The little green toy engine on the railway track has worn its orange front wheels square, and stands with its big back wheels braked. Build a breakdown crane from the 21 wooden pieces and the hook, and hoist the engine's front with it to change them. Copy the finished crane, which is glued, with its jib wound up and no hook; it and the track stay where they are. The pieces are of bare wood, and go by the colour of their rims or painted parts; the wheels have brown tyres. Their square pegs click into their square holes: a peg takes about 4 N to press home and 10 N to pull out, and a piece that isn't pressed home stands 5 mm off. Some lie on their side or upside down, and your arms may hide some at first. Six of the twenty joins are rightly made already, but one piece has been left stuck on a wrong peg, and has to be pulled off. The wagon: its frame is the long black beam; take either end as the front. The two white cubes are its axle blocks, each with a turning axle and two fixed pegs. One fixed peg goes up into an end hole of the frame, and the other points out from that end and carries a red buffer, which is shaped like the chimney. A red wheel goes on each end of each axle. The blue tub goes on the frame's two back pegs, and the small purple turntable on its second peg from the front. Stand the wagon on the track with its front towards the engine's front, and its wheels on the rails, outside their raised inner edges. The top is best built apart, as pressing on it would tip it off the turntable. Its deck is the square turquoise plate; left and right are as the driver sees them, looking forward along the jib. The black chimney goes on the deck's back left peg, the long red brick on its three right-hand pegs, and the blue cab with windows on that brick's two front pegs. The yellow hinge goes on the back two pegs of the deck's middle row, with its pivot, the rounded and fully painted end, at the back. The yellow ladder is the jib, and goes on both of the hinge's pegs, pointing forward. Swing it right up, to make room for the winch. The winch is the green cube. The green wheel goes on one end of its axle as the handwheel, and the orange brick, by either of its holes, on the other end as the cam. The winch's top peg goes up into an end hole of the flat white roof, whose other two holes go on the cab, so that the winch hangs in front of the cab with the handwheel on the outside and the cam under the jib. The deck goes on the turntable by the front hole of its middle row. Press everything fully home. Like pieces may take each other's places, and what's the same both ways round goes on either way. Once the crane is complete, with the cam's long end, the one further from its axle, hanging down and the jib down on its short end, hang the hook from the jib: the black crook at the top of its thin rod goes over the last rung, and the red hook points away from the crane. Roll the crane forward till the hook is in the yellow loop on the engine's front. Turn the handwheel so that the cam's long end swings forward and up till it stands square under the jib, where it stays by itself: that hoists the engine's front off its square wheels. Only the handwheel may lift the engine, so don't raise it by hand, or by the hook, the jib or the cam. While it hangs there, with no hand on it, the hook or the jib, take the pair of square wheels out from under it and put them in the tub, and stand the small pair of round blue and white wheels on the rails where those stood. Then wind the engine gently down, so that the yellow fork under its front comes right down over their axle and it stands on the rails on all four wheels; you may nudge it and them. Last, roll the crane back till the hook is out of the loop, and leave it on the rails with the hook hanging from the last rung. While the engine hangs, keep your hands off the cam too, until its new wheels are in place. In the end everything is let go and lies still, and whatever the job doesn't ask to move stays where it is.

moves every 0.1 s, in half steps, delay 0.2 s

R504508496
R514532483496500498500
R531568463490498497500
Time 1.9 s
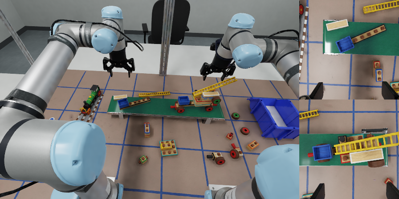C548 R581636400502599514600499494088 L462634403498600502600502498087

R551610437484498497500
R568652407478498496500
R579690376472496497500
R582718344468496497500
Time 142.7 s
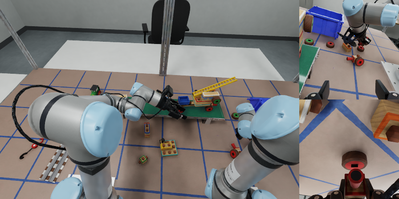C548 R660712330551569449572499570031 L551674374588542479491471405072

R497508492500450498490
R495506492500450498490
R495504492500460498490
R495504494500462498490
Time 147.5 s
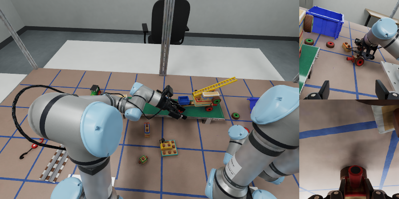C548 R659719328571569483524499597031 L551674374588542479491471405072

hold
hold
hold
R500496500
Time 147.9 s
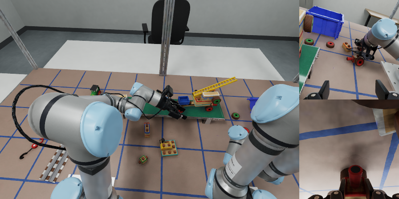C548 R659719328571569483524499597031 L551674374588542479491471405072

R500492500
R500480500
R500468500
R500458500
R500462502
R500470502
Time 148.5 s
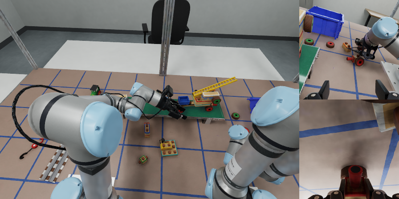C548 R659717328571569483524499597031 L551674374588542479491471405072

R500480502
R500488502
R500494502
R502496502
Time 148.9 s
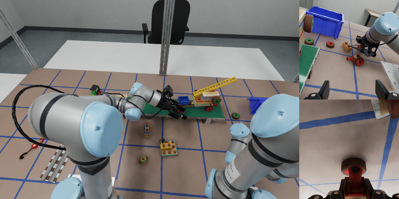C548 R659714328571569483524500597031 L551674374588542479491471405072

hold
hold
hold
hold
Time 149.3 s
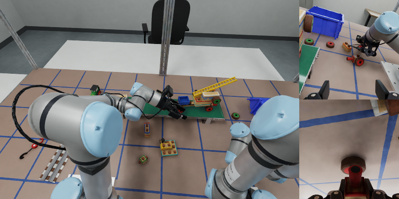C548 R659713328571569483524499597031 L551674374588542479491471405072

hold
L498504504
L494514519501498508500
L486530539502494518500
L472550565503490532500
L454568591504488546500
L434582612503484558500
L411592631504482568500
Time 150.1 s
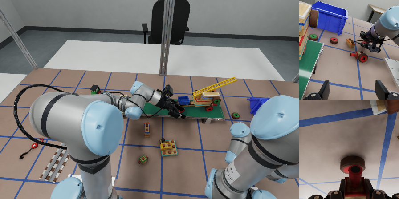C548 R659713328571569484524499597031 L549678378586548480495471405072

L388594643505480576500
L365590649505480582500
L343580651506480586500
L327566648506480588500
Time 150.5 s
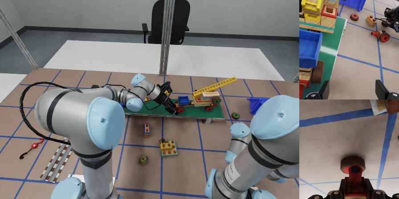C548 R659713328571569483524499597031 L540688393571569487509473404072

L316550641506482588500
L311532632506482586500
L314514619505484580500
L325500604507486574500
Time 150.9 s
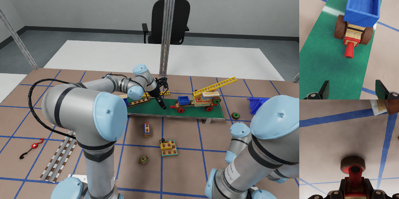C548 R659713328571569483524499597031 L521697410543590494525482405072

L343488588506488564500
L370484570505490552500
L404484551503494538500
L437488534502496524500
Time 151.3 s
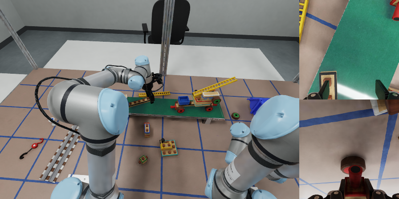C548 R659713328571569483524499597031 L500698423513599498535494406072

L464492519501498514500
L481496510501498508500
L490498505
L496500502
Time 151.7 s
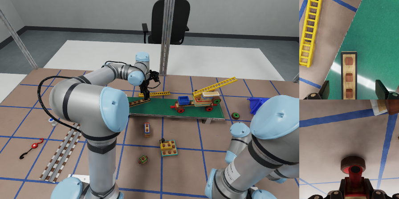C548 R659713328571569483524499597031 L491697428501600499537499407072

hold
hold
hold
hold
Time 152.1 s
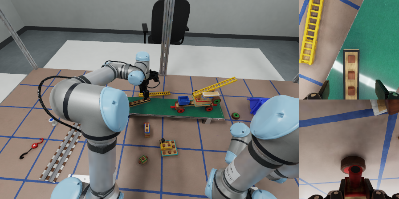C548 R659713328571569483524499597031 L490697429499600499538500407072

L502512500500500500480
L502524500500500498480
L502530500500500498479
L502538498
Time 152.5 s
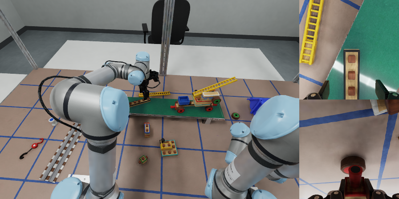C548 R659713328571569483524499597031 L490697429499600499538500407072

L500544498498500500489
L500540498
L498540498
L498540498
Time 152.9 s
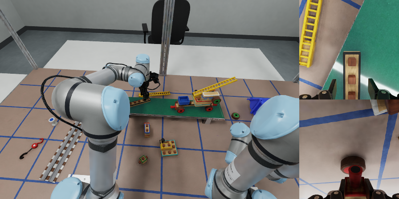C548 R659713328571569483524499597031 L490701429499600499538500407051

L498538498
L500530498
L500526498
L500524498
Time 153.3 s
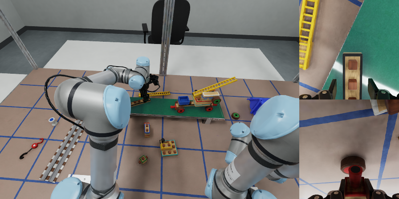C548 R659713328571569483524499597031 L490705429499600499538499407051

L500520498
L500516498
L500512498500502500460
L500508498500502500460
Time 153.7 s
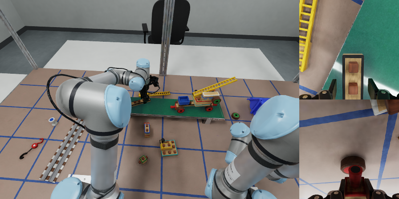C548 R659713328571569483524499597031 L490708429499600499538499407051

L500506498500502500460
L500504498
L500504498500500500460
L500502498500500500468
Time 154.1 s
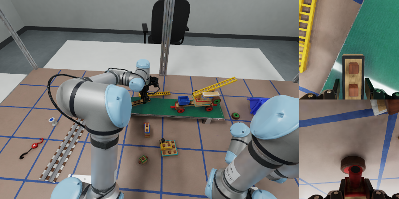C548 R659713328571569483524499597031 L490709429499600499537499407037

L500502498500500500468
L500502496500500500468
hold
hold
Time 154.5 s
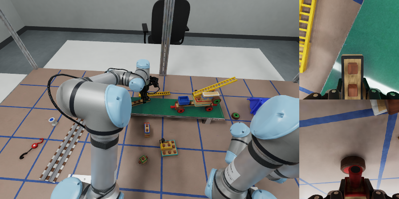C548 R659713328571569483524499597031 L490709429499600499537500407032

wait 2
L500498498
L500492498
L500480498
L500468496
L500468500
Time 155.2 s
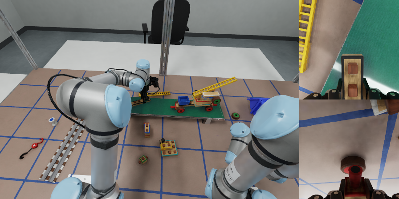C548 R659713328571569483524499597031 L490709429499600499537500407032

L500458502
L500456502
L500462502
L500470502
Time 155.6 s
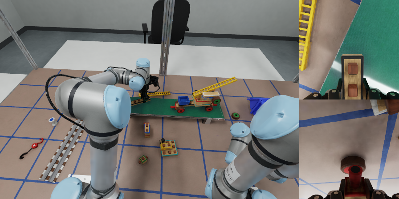C548 R659713328571569483524499597031 L490706428499600499537499407032

L500478502
L500486502
L500490502
L500492502
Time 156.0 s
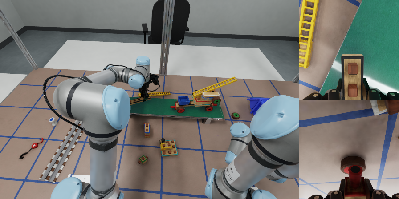C548 R659713328571569483524499597031 L490703428499600499537499407032

L500494502
hold
hold
hold
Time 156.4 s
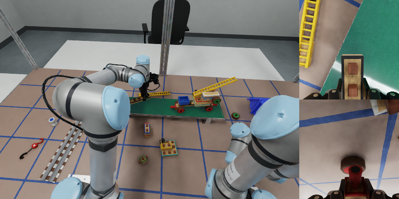C548 R659713328571569483524499597031 L490702429499600499537500407032

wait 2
L514498501503506494490
L553482507512522479490
L604454513526544459490
L652420512541566442490
L683390505554582433490
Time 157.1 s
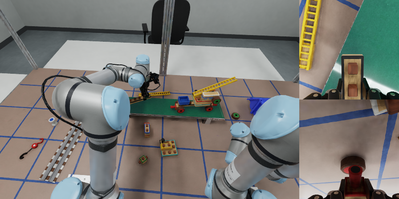C548 R659713328571569483524499597031 L492701429502600501534500406032

L685374497560586434490
L652386490555574447490
L605416488541552462490
L563446488526532478490
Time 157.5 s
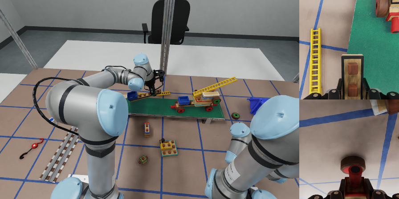C548 R659713328571569483524499597031 L511690431530594515507514401032

L533472491513518489490
L518488494506508495490
L508496495
L504500498
